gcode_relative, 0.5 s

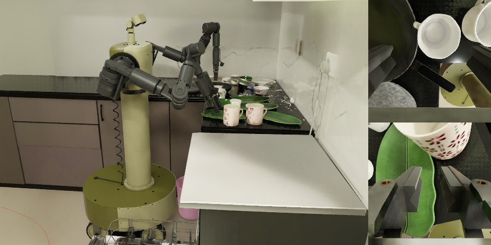R 484 -147 920, 46 16 -87, -34 -88 -34, 22. L 463 379 957, 3 -2 -100, -2 -100 2, 78. Camera 480 -1775 1431, -10 93 -34, 99 11 0

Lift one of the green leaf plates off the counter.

T1 G91 G1 X6.9 Y14.1 Z-35.3 A0.0 B0.0 C-0.4 S23.5
